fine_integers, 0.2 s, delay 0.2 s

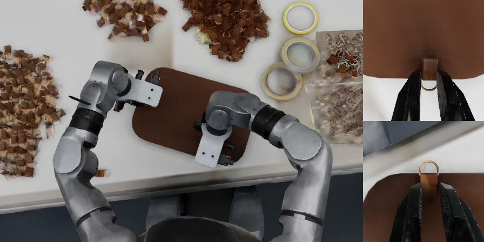R 192 -17 48, -48 15 -86, 29 96 0, 16. L 320 157 48, -9 -21 -97, -96 27 3, 14. Camera 151 -13 872, 14 8 -99, 2 -100 -8
19237,-1726,4825,-3840,-25878,-1018,1609,32019,15739,4844,17732,-23416,1675,1419

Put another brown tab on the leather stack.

19122,-1767,4798,-3920,-25866,-1045,116,32417,15534,4761,17624,-23677,1777,0
